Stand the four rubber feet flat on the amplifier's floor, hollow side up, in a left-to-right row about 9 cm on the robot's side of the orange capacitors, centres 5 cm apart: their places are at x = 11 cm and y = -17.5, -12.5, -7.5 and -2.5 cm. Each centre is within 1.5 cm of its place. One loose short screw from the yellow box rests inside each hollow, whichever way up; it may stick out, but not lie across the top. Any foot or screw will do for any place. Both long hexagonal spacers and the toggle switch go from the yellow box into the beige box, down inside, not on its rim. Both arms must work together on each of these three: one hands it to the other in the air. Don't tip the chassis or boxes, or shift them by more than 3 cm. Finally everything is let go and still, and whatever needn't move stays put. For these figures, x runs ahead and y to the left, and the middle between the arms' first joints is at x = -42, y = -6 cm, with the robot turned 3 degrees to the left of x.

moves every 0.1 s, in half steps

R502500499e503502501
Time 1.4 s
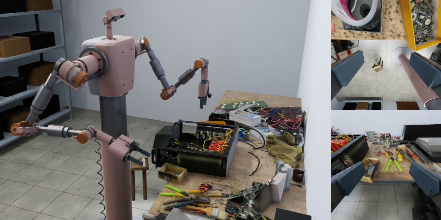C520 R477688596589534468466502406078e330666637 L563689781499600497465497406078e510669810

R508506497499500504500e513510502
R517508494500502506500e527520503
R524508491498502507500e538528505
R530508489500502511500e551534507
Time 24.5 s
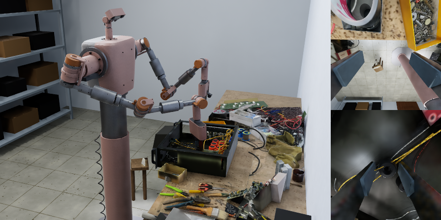C520 R547717680509600503537499407041e468643639 L563689781499600497465497406078e510669810

R498500501500500500505
hold
hold
hold
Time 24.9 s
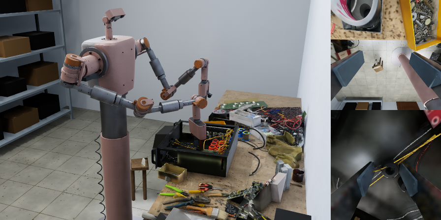C520 R547717681509600503538499407044e468643639 L563689781499600497465497406078e510669810

R497476499
R496452499
R500466500
R502490499
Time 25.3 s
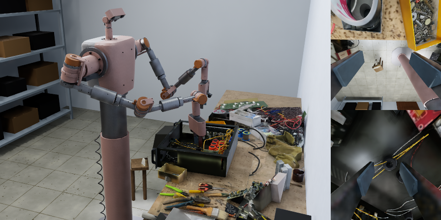C520 R546711681509600503538499407044e469643638 L563689781499600497465497406078e510669810

hold
hold
R496502495498504501500e500500500
R480506482491510505500e498504501
R464510464482518509500e496508499
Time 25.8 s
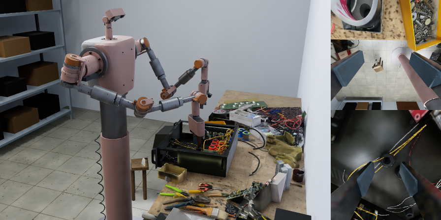C520 R544712678506600498531496405044e469643637 L563689781499600497465497406078e510669810

R447514449474526510500e492512496
R436512436467532510500e490518495
R429506428462538507500e488520496
R426498427459542504500e488520496
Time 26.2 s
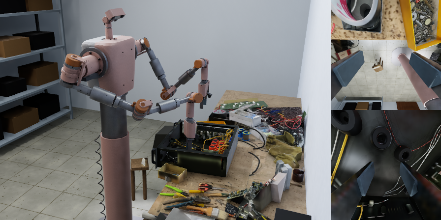C520 R530713664496596473505473404044e467646637 L563689781499600497465497406078e510669810

R427490429458540501500e488518496
R433484433458538496500e488518496
R439480444461536493500e489518498
R447478455467530491500e489514498
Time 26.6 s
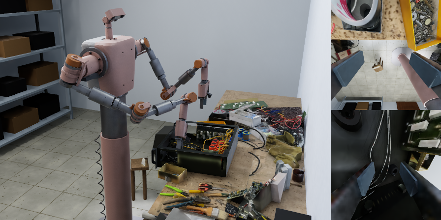C520 R516709651487585448476447419044e464650636 L563689781499600497465497406078e510669810

R460482468474522493500e491510499
R478490480486512497500e496506499
R491496493496504499500e498502501
hold
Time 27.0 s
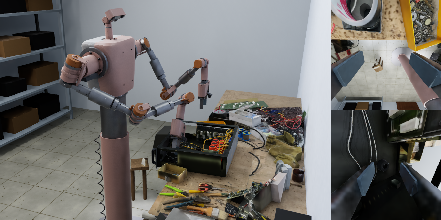C520 R512707648485580442469440426044e463651636 L563689781499600497465497406078e510669810

hold
hold
hold
R500500500500500500460
R500500500500500500460
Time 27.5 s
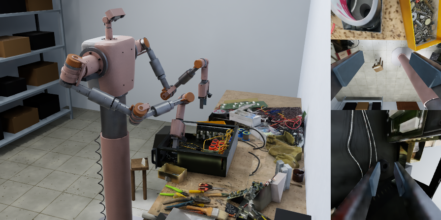C520 R512707648485580442469440426024e463651636 L563689781499600497465497406078e510669810

R500500500500500500476
hold
hold
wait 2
R495504491498498501500
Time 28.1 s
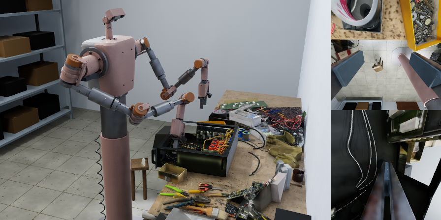C520 R512707647485580441469440426000e463652635 L563689781499600497465497406078e510669810

R493508486
R490508484496498499500
R491506486e479524506
R493506488498498501500e478526510
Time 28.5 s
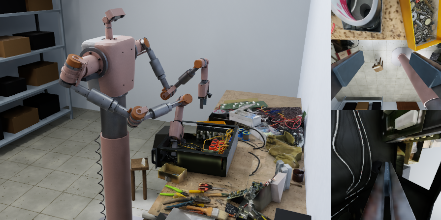C520 R510709644486578439470438428000e460655634 L563689781499600497465497406078e510669810

R492506490
R492506490498498501500
R495504491
R496502495
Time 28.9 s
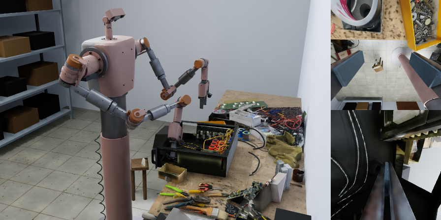C520 R509710642486578438471438428000e458657634 L563689781499600497465497406078e510669810

Re492508507
Re495506508
hold
hold
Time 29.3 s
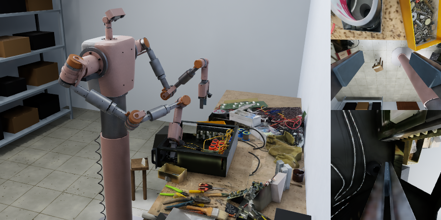C520 R508710641486577438471437428000e457658634 L563689781499600497465497406078e510669810

R497504497
R493506494
R493506492
R492508490
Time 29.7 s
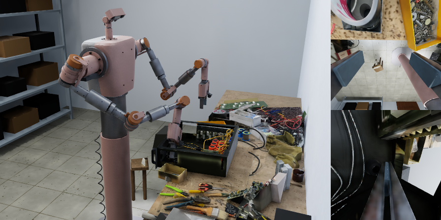C520 R507711641487578438471437428000e456659633 L563689781499600497465497406078e510669810

R492508490
R492510490e485514501
R492510490501500502500e486514503
R491508493
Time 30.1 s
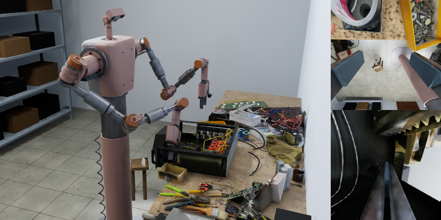C520 R506712639486577438471437428000e454661632 L563689781499600497465497406078e510669810

R496510495
R499512496
R499512498
R499510498
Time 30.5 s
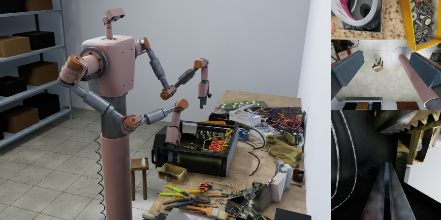C520 R505714638486578439472437427000e453662632 L563689781499600497465497406078e510669810

R499510498
R500506500
hold
hold
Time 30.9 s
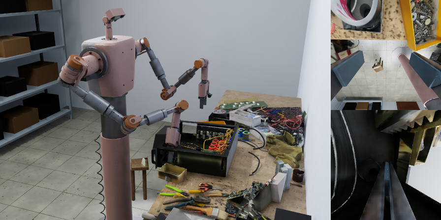C520 R505716638486578439472437427000e453662632 L563689781499600497465497406078e510669810

hold
R503500503
R507500506
R512500515
R516500522
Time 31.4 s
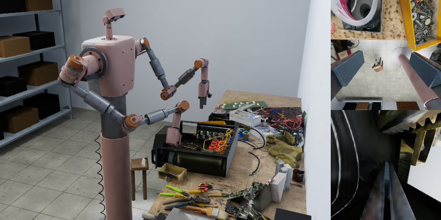C520 R506716640485577438471437428000e454661634 L563689781499600497465497406078e510669810

R519500527
R519500527
R513484517
R505468507
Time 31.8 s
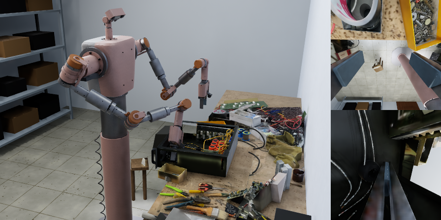C520 R509714644485577438471437428000e456659638 L563689781499600497465497406078e510669810

R503466503509504497540
R506472504521510492540
R505474502525512493527
R505472502527512492505
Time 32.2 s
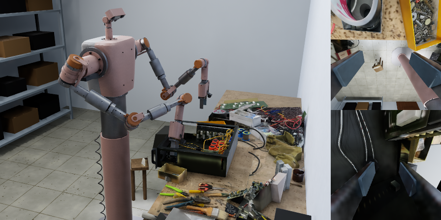C520 R510708645486586451464449422043e457659634 L563689781499600497465497406078e510669810

R505472502527514492500
R503474503527514492500
R503484501516508496500
R502496499
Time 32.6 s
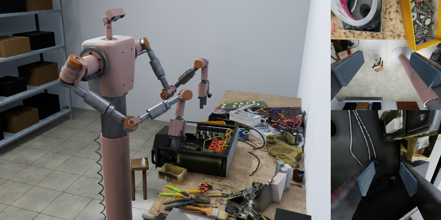C520 R511703645486593465456462418043e456659629 L563689781499600497465497406078e510669810

hold
hold
hold
R502514518519496499500e489510493
R512530549556488496500e470526481
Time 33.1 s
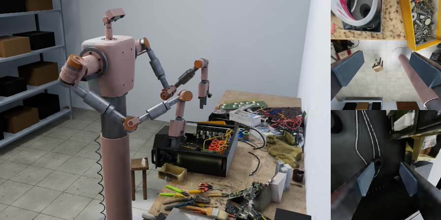C520 R512706649488596476459473413043e455660629 L563689781499600497465497406078e510669810

R517526551564490494500e466528478
R508510523533500497500e481514488
R501502504508502499500
hold
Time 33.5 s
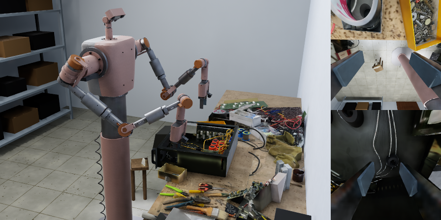C520 R513708653490599496461493408043e451663626 L563689781499600497465497406078e510669810

hold
hold
R499512498500500500522
R497526499500498500522
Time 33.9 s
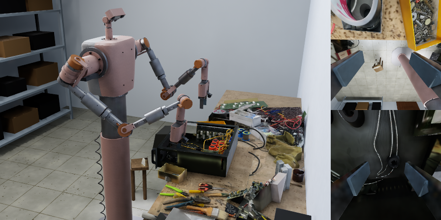C520 R514709653490599497461493408061e451664626 L563689781499600497465497406078e510669810

R496532499498498501505
R495534498
R497530497
R497526499e496502484
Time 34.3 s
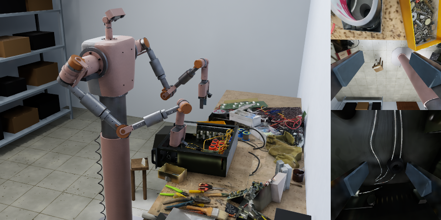C520 R513716654490599496462493408066e448666626 L563689781499600497465497406078e510669810

R497516499e500498483
R497510497
R499504498500500500460
R500502500500500500460
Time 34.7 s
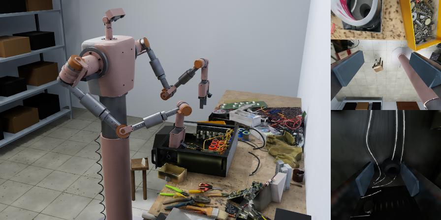C520 R512718653489599496462492408038e448666624 L563689781499600497465497406078e510669810

R500500500500500500472
R500500500500500500487
R500500500500500500488
R500500500500500500488
R500500500500500500488
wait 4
R504472501
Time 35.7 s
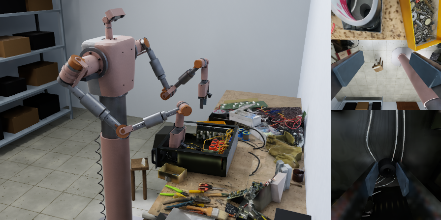C520 R512717653489599496462492408030e449665624 L563689781499600497465497406078e510669810

R507444502
R514442497500486500490
R521448494500470500490
R515470494500482500490e522478484
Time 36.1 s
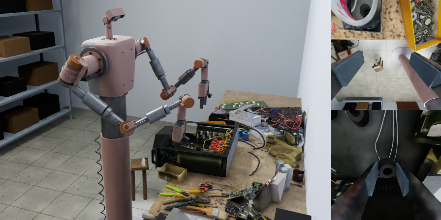C520 R515707653490599495473492404030e453661623 L563689781499600497465497406078e510669810

R504492499e506492487
hold
hold
R504500499502496499490e499500498
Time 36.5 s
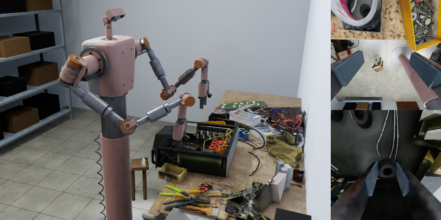C520 R515706653490599495475492404030e455659622 L563689781499600497465497406078e510669810

R510502498502486499490e503496497
R516506498499474498490e509490495
R522510496499464498490e512486491
R528512494502456499490e516482490
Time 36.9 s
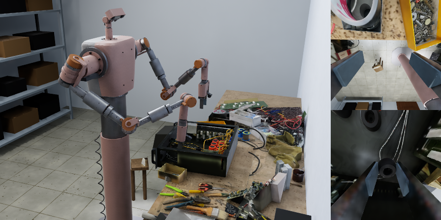C520 R519708653492599494498494400030e456657621 L563689781499600497465497406078e510669810

R532512488500450500490e517480489
R535512485499448498490e517478489
R535510485500448500490e517478489
R534510483498450501490e518476491
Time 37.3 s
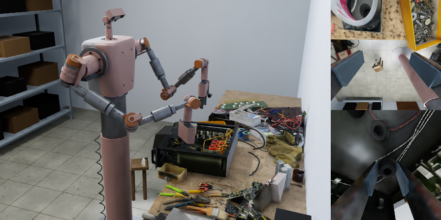C520 R526710650495599491537494407030e459653618 L563689781499600497465497406078e510669810

R532508482497456499490e516478492
R528508483497464499490e512482491
R520506486498474501490e511486494
R512502491498486501490e508490497
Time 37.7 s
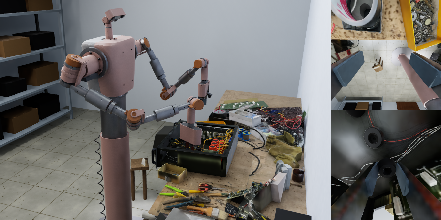C520 R531712647497599489559493419030e462650617 L563689781499600497465497406078e510669810

R505500496e502496499
hold
hold
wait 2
R500518500
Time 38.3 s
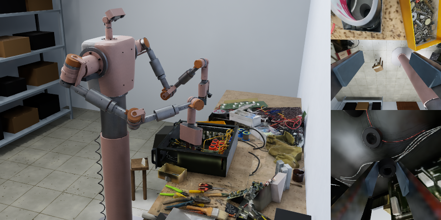C520 R532712647497599489560493420030e462650617 L563689781499600497465497406078e510669810

R501534502500498500490
R500528500
R498518501
R498508501500500500514
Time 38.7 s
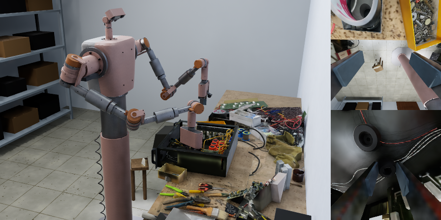C520 R532717646498599489560492421034e461651617 L563689781499600497465497406078e510669810

R498502501500500500514
R500500500500500500505
hold
Re496506508
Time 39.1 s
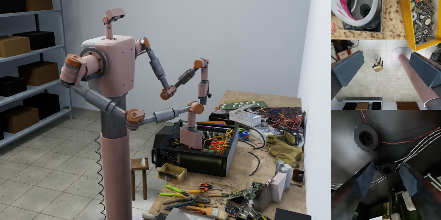C520 R532717646498599488560492421043e461651617 L563689781499600497465497406078e510669810

Re496506508
R499476504
R502452506
R503432503
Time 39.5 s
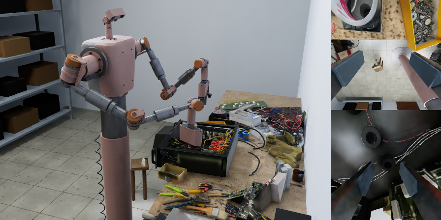C520 R531711647497599488560493421043e462650618 L563689781499600497465497406078e510669810

R502420499
R502414499
R504414499e516478509
R504416499502500499482e516478513
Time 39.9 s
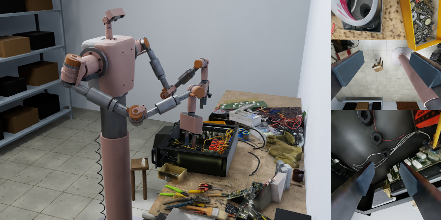C520 R531694647497599489560493421037e466645617 L563689781499600497465497406078e510669810

R503416501502502499482
R503450501500500500495
R504484501
R502500499
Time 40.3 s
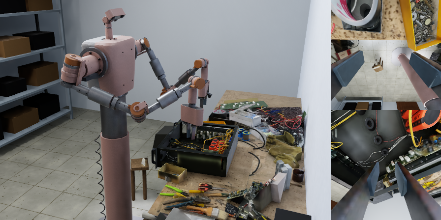C520 R532685647497599489560493420027e468641618 L563689781499600497465497406078e510669810

hold
hold
R498502501504500499500e494508496
R496506499512500493500e481522483
R491512499524502489500e465542468
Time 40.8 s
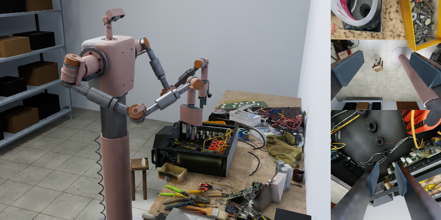C520 R532686648500600495560496420027e465644615 L563689781499600497465497406078e510669810

R486514490531506486500e447556455
R482508479535508481500e429566445
R474500465537510474500e409574438
R466490447536514470500e390574434
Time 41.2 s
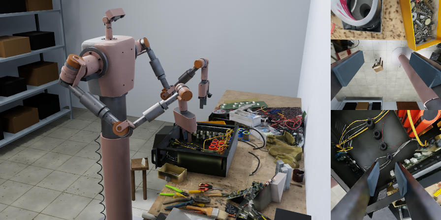C520 R528686645514597517558506419027e453656606 L563689781499600497465497406078e510669810

R455478429531516467500e380568433
R446466417524518466500e372556436
R437458415515518467500e369544439
R432454420507514468500e374532446
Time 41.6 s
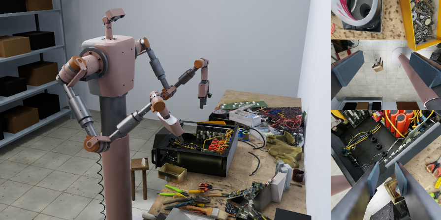C520 R516678628543585532549508413027e424668591 L563689781499600497465497406078e510669810

R434456430502512471500e384520455
R439460444500510477500e401510464
R451468458498506484500e426504474
R471482474497502491500e458500485
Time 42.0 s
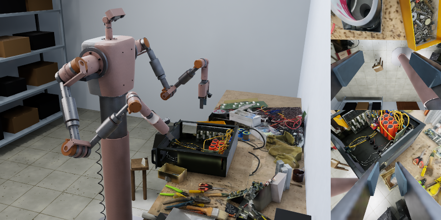C520 R505670619556577530546501411027e406670585 L563689781499600497465497406078e510669810

R489494487e483500494
R499498496
hold
hold
R501500496
R501500496
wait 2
L502502493500508500500e503498501
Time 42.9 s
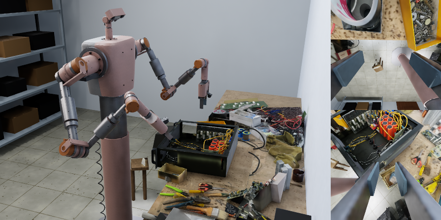C520 R504670618557577529546500411027e405670584 L563689781499600498464497407078e510669810

L507504474499528498500e507494502
L512510451501550496500e516490503
L512516434501568496500e521486505
L507522425503580497500e525482506
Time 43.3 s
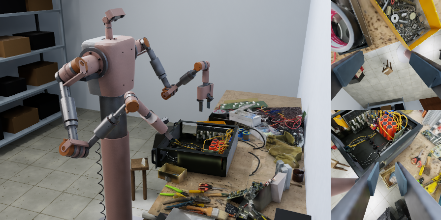C520 R504670618557577529546500411027e405670584 L565692770501600498429499430078e513667810

L500528423504582499500e526480507
L491534429504578499500e525480506
L488534443503568501500e521484505
L487528460503554501500e517486505
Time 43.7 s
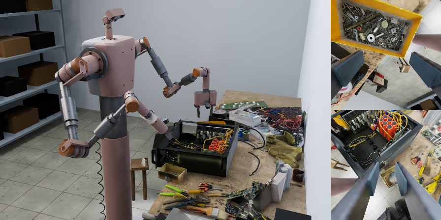C520 R504670618557577529546500411027e405670584 L564697757500600499404500474078e517663811

L494518477503532501500e511490502
L497508491503512501500e504496501
hold
hold
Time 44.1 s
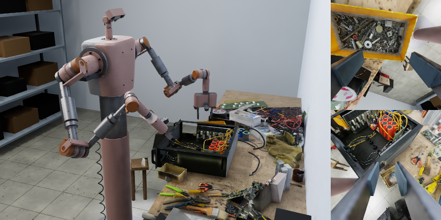C520 R504670618557577529546500411027e405670584 L563700754500600500401500487078e519662812

hold
hold
L495502498494504500460
L491504493489510500460
L491506493489510500460
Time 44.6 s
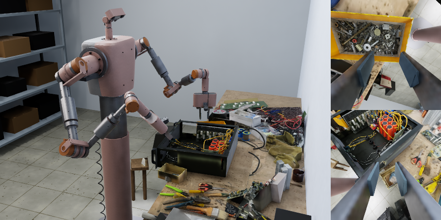C520 R504670618557577529546500411027e405670584 L562700753500600496400500492035e518663813

L492506495492508501466
L492504495494508500482
L492504496493508498495
L494504496493506498500
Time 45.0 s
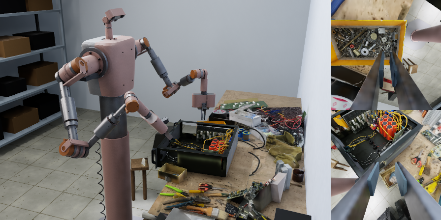C520 R504670618557577529546500411027e405670584 L560701751500600490400500498009e516665816

L494504496494506500500
L494504496494506500500
L495504498496504499500
L495502498496504501500
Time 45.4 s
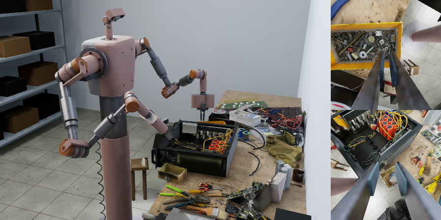C520 R504670618557577529546500411027e405670584 L559702751499599487400500502008e515666818

L497502497
L497502499497504499500
L497502499496504499500
L497502497496504499500
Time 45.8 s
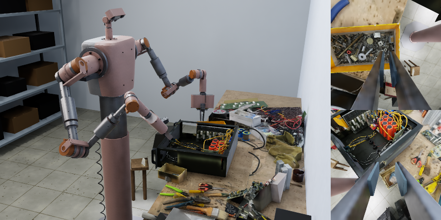C520 R504670618557577529546500411027e405670584 L559702750499599484400500505008e514666819

L497502497
L497502497496504499500
L497502497496504499500
L496502499496502501500
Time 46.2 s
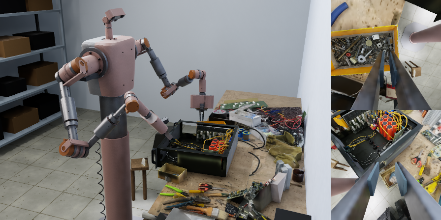C520 R504670618557577529546500411027e405670584 L558702749498598481400500508008e513667820

L497502497496504501500
L497502499
L497502499497504499500
hold
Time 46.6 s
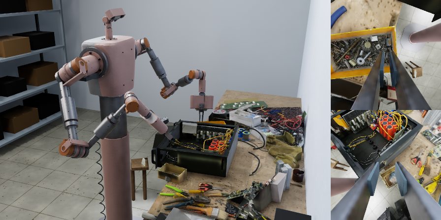C520 R504670618557577529546500411027e405670584 L557703749498598480401500511008e512667821

hold
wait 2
L499520498503494501500e492506496
L502558499509484501500e484514491
L502566499511484500500e481516490
